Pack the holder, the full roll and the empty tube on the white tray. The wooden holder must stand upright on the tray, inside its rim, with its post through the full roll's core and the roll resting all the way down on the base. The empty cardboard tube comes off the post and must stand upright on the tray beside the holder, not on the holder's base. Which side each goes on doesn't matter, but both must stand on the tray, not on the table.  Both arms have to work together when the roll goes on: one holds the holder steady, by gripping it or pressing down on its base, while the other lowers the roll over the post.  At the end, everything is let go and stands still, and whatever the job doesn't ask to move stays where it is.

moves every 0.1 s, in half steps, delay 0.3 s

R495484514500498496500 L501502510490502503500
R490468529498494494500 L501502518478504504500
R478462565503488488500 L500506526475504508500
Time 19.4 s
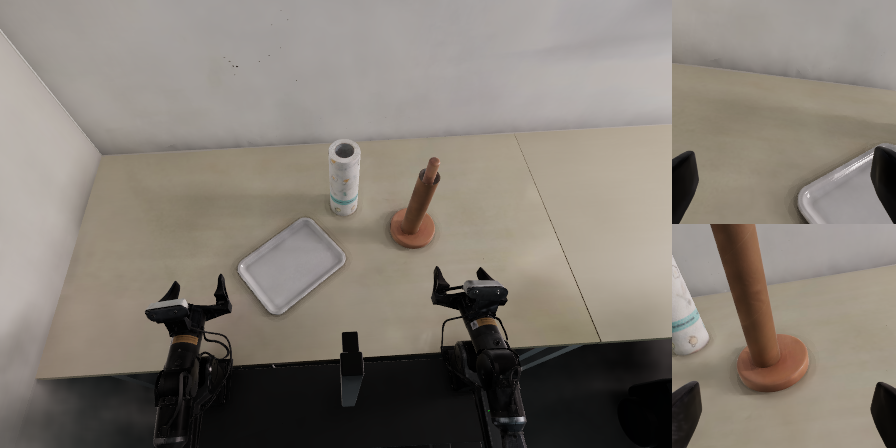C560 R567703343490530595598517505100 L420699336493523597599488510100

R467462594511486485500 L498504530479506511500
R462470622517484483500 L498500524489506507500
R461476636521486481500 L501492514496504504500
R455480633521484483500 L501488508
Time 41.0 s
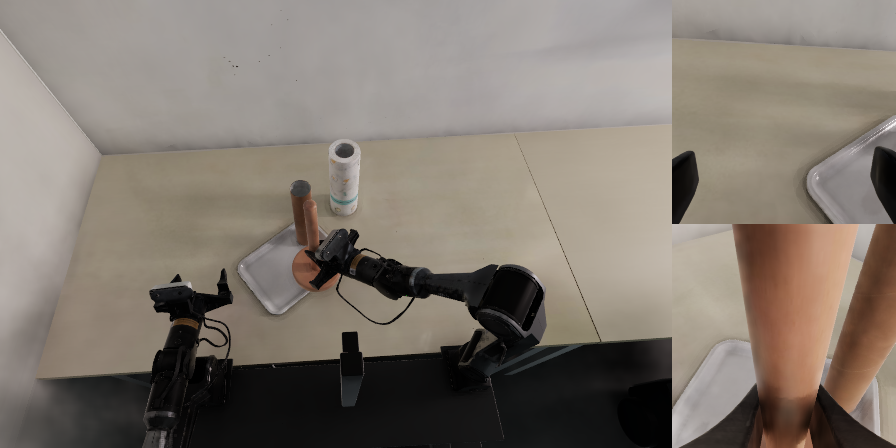C560 R478705359425543550556501583025 L419702341494538592599494509100

R439524510502494502490
R470534504
R486534503
R494524500502498502490
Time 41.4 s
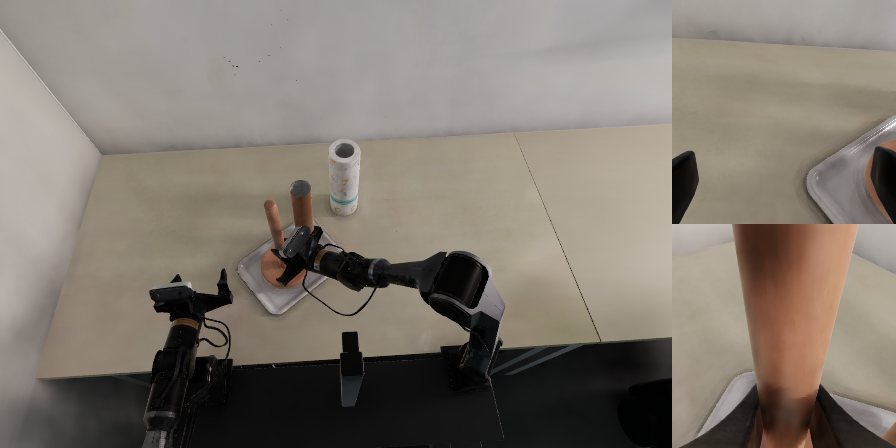C560 R459710361421541546550501586025 L419702341494538592599494509100

R498518496500498500490
R502518494498498496490
R505526492496498494490
R505524492496498494490
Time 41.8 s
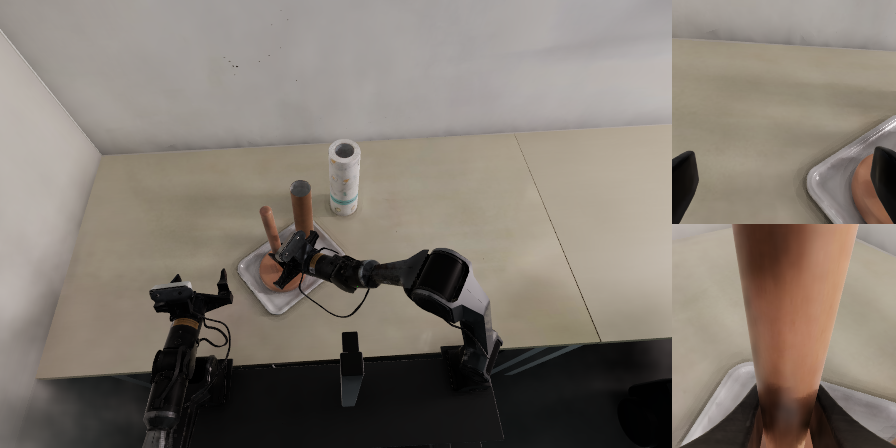C560 R457717362422543545550501587025 L419702341494538592599494509100

R505522492498498494490
R504522494496500494490
R504522494496500494490
R505522492496500496540
R505522492496498494540
R504522494496498494531
R506524494496500494510
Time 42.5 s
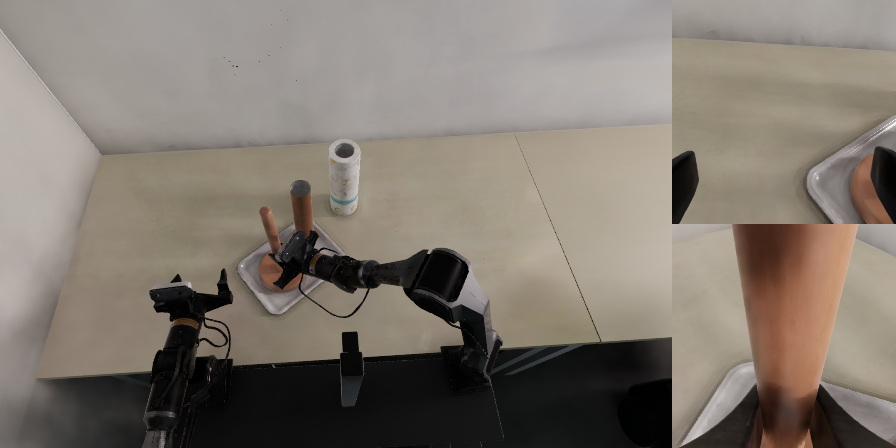C560 R457717362421542545550500587030 L419702341494538592599494509100

R506524494496500494500
R506524494496500494500
R506524494496500494500
R506524494496500494500
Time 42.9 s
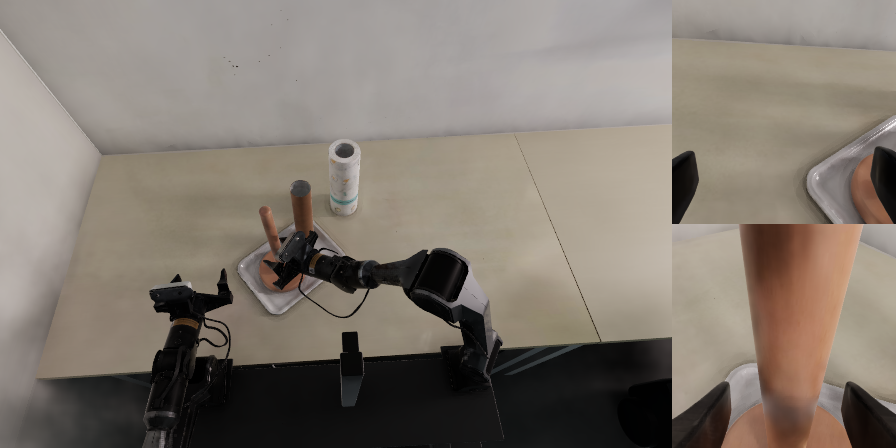C560 R457716362421542545550501587065 L419702341494538592599494509100

R506524494496500494500
R506524494496500494500
R506524494496500494500
R506522494496500494500
R506516496
R504510498
R504508498
R504508498
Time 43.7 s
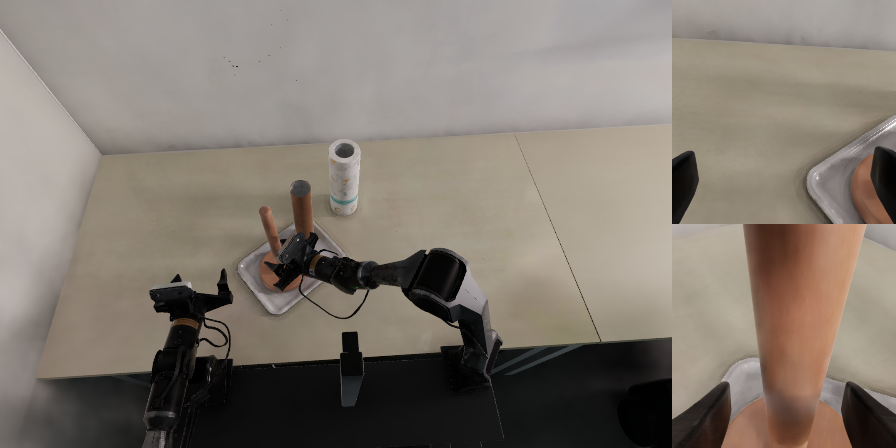C560 R457718361422543545550501587065 L419702341494538592599494509100

R504508498
R504508498
R504508498
R502506498
R502504498
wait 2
